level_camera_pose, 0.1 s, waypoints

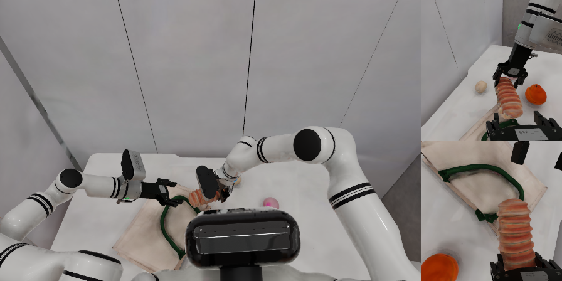R 3 821 512, -22 94 25, -34 -31 89, 58. L -134 754 461, 72 63 29, 38 -1 -93, 63. Camera 986, -2 74 67, 100 3 0
R501705378478594525466469589058 L467689365572563529538499407063

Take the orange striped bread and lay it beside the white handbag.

R501705378478594526467468589040 L474696368572564529538499407063
